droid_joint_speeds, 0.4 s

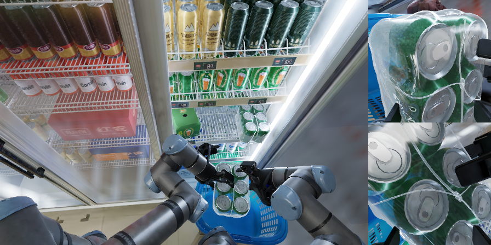R joints 36 -116 131 -92 -58 169, 361 -243 113, 31 47 -83, 64 54 55, 88. L joints 45 -89 125 -148 -127 -36, 332 -161 113, -21 -64 -74, -21 -71 68, 88. Camera 73 2 890, 60 0 -80, -1 -100 0

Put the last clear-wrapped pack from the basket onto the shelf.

[0.00, 0.01, -0.01, 0.00, 0.00, 0.01, 0.00, 0.00, -0.02, 0.02, -0.02, 0.01, -0.01, 0.00]
